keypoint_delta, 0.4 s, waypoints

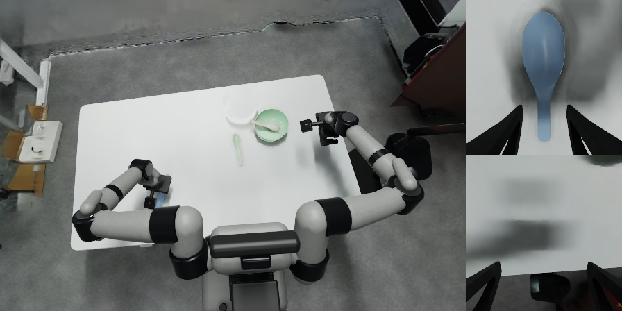R 357 1080 499, -1 100 0, -6 0 100, 89. L -310 1204 310, 0 100 -1, -98 0 20, 44. Camera 1232, -1 94 35, 100 1 0

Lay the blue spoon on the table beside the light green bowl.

R500500500500500496500500505 L502519498503501501494501504
